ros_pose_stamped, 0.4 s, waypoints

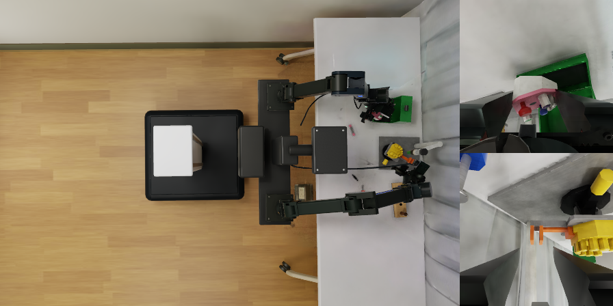R 574 -57 105, 36 61 -71, -86 51 0, 42. L 434 193 50, 51 -28 -81, 50 86 2, 56. Camera -266 -50 1983, 2 2 -100, 100 1 2
right_pose: {position: {x: 0.5736, y: -0.0572, z: 0.1048}, orientation: {x: -0.458, y: 0.802, z: 0.192, w: 0.332}}
right_gripper: {position: 0.0417}
left_pose: {position: {x: 0.4337, y: 0.1928, z: 0.0496}, orientation: {x: 0.251, y: 0.918, z: -0.072, w: 0.299}}
left_gripper: {position: 0.0563}

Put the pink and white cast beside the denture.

right_pose: {position: {x: 0.5736, y: -0.0572, z: 0.1050}, orientation: {x: -0.458, y: 0.802, z: 0.192, w: 0.332}}
right_gripper: {position: 0.0423}
left_pose: {position: {x: 0.4213, y: 0.1589, z: 0.0498}, orientation: {x: 0.470, y: 0.837, z: -0.130, w: 0.248}}
left_gripper: {position: 0.0437}
